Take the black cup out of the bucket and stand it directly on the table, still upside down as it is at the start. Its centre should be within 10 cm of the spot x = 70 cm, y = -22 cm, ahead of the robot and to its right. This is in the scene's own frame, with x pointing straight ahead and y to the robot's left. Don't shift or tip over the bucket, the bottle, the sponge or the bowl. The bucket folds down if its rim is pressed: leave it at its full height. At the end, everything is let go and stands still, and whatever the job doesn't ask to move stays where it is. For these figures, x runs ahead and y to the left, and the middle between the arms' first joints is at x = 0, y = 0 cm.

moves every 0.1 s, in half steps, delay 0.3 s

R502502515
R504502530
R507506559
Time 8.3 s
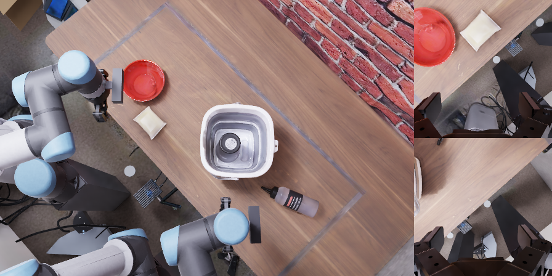C580 R508793240499600498503498400085 L421795330500600499501499400085

R509506574
R512510602
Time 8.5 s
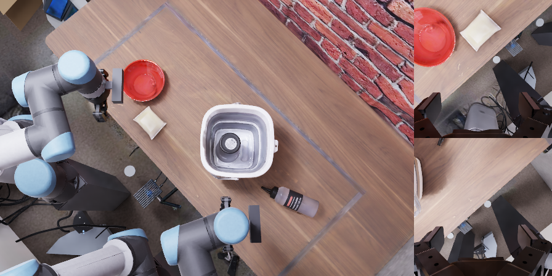C580 R508793242499600498503499400085 L421795330500600499501499400085

R514510617
R516514635
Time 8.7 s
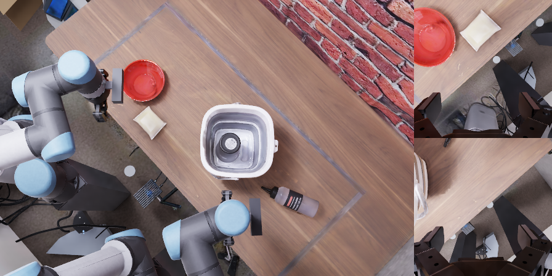C580 R509793249499600498503499400085 L421795330500600499501499400085

R517514637502500499500
R517518641
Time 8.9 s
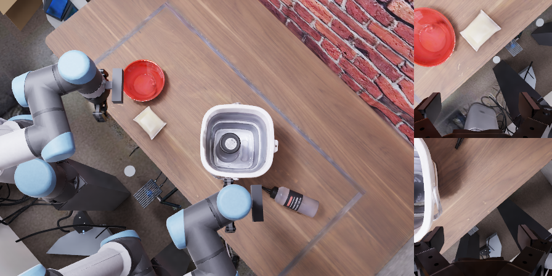C580 R511794259499600498503499400085 L421795330500600499501499400085

R516522640
R514532629
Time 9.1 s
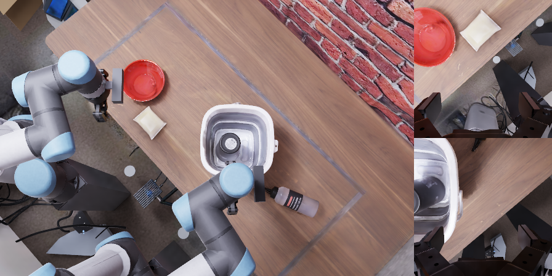C580 R513795271499600499503499400085 L421795330500600499501499400085

R513538616
R509546585
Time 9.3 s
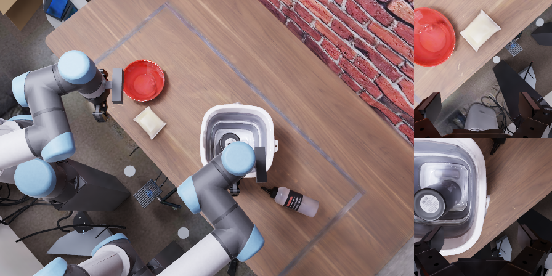C580 R514797284500600499503499400085 L421795330500600499501499400085

R506548564
R501544532
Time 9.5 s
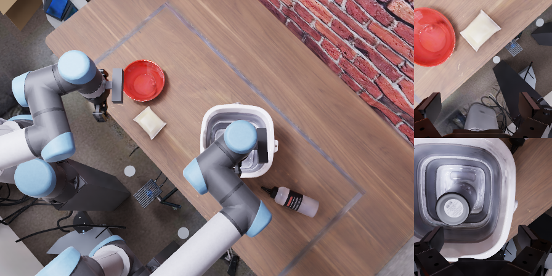C580 R516800295500600499503499400085 L421795330500600499501499400085

R499534517
R498520504
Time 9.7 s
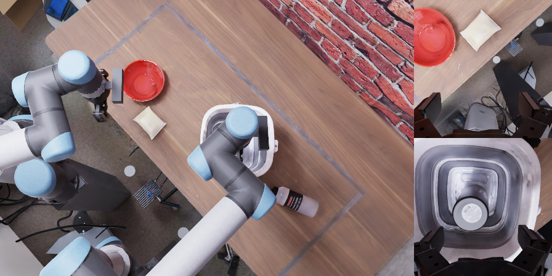C580 R517804301500600499503499400085 L421795330500600499501499400085

R496512500
R497508499
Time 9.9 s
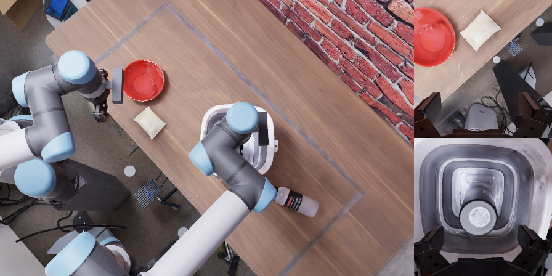C580 R517807303500600500503500400085 L421795330500600499501499400085

R496508498
R497506499
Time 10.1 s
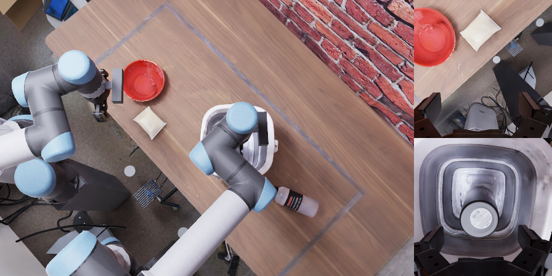C580 R517807304500600500503500400085 L421795330500600499501499400085

R496506500
R497504499
hold
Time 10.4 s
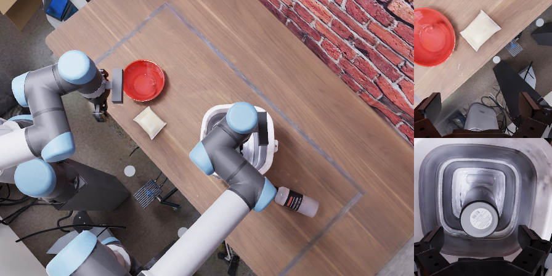C580 R517808304500600499503499400085 L421795330500600499501499400085

hold
hold
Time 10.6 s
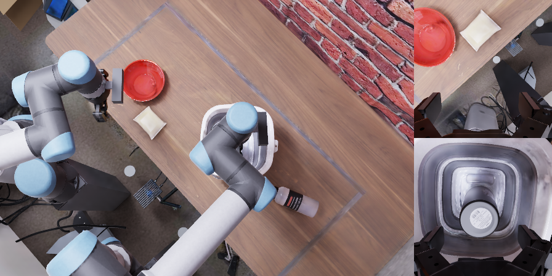C580 R517808304500600499503499400085 L421795330500600499501499400085

hold
R496514500
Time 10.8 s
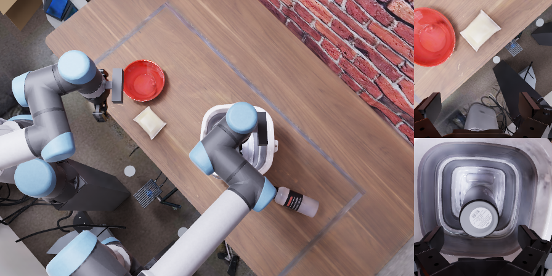C580 R517808304500600499503499400085 L421795330500600499501499400085

R492528502502500499500
R489550504
R487562505
R490576503
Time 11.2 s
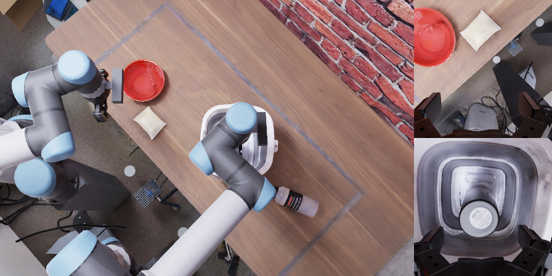C580 R516810304500600500503500400085 L421795330500600499501499400085

R495582503
R498576501
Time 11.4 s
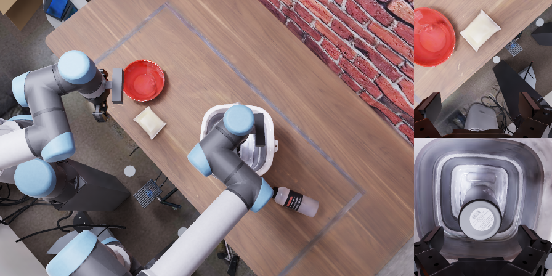C580 R515816304500600500503500400085 L421795330500600499501499400085

R498564501
R498544501
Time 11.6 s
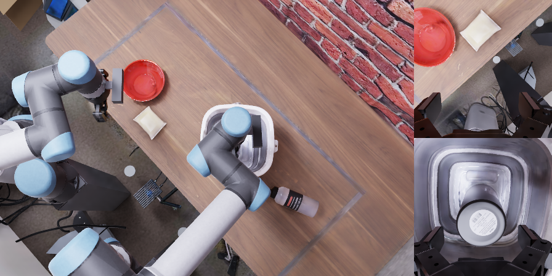C580 R515823304500600500503500400085 L421795330500600499501499400085

R498534501
R498518501
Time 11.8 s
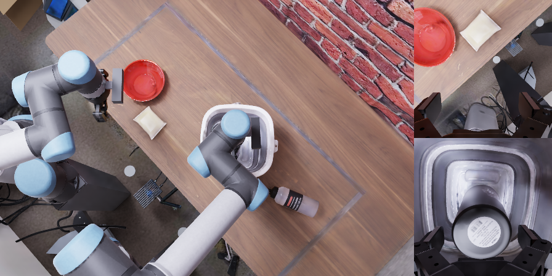C580 R515829304500600500503500400085 L421795330500600499501499400085

R498510501
hold
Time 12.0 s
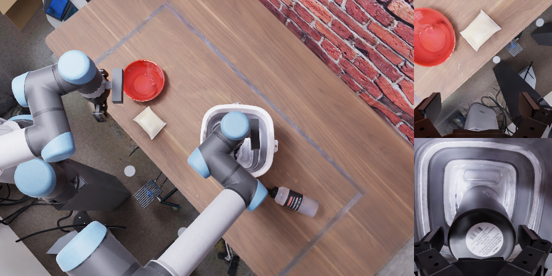C580 R515832304500600500503500400085 L421795330500600499501499400085

hold
hold
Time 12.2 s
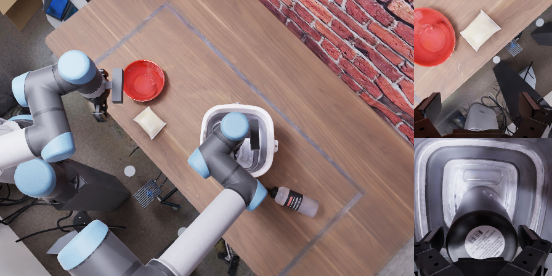C580 R515833304500600500503500400085 L421795330500600499501499400085

hold
R500498500500500500460
R500498500500500500460
R500498500500500500460
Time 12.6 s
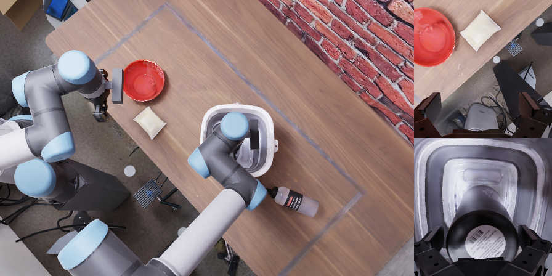C580 R514833305500600500503500400085 L421795330500600499501499400085

R500498500502500499460
R500496500502500499460
